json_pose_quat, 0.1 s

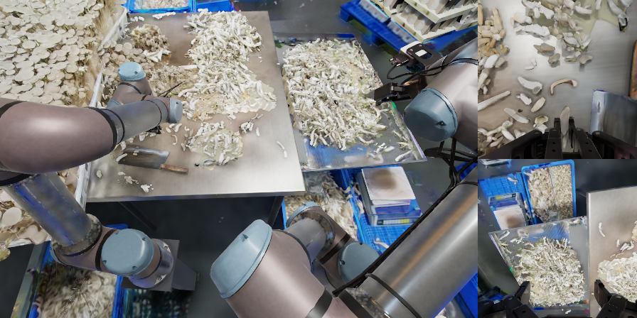R 374 -375 428, 47 -1 -88, 3 100 0, 88. L 508 378 66, 0 0 -100, -100 3 0, 13. Camera -109 2 931, 50 3 -87, 6 -100 0
{"right": {"position": [0.374, -0.375, 0.428], "rotation": [0.240, 0.014, 0.971, -0.004], "gripper": 0.088}, "left": {"position": [0.508, 0.378, 0.066], "rotation": [0.001, -0.696, 0.718, 0.002], "gripper": 0.013}}

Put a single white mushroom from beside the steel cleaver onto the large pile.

{"left": {"position": [0.510, 0.377, 0.068], "rotation": [0.000, -0.693, 0.721, 0.002]}}
